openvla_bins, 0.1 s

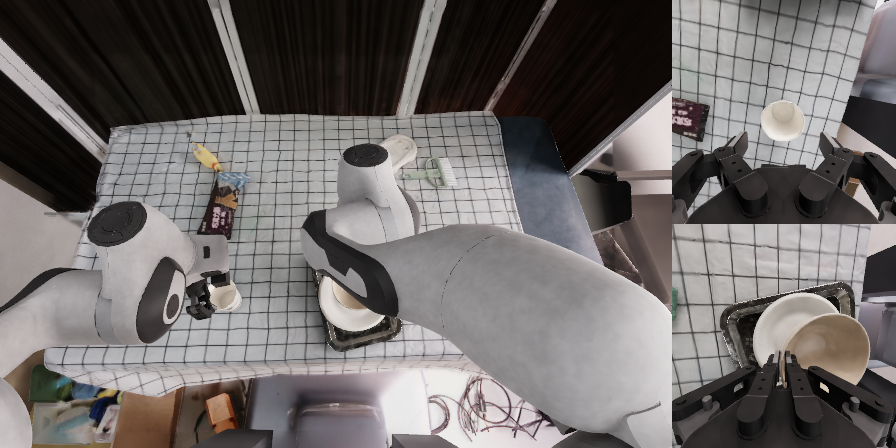R 47 88 773, 1 59 80, 2 80 -59, 6. L -266 134 707, 1 42 91, 20 89 -41, 85. Camera 854, 0 -41 -91

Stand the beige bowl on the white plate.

128 130 133 128 128 128 0 128 128 128 128 128 128 255
